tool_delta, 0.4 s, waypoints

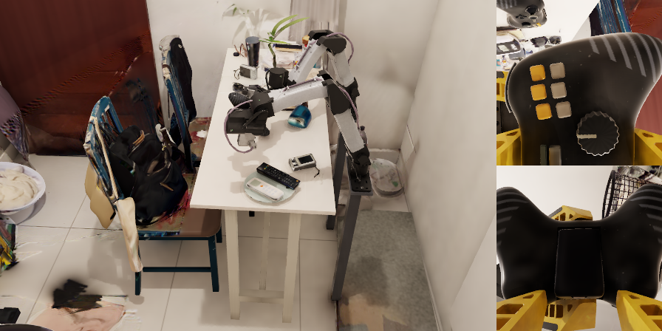R 10 973 1460, -51 -10 -85, -16 99 -2, 48. L -23 969 1422, -25 37 90, -97 -17 -20, 68. Camera 1203, 0 65 76, 100 1 0

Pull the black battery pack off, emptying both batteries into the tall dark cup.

R516498484500501501501 L498496506502501500478
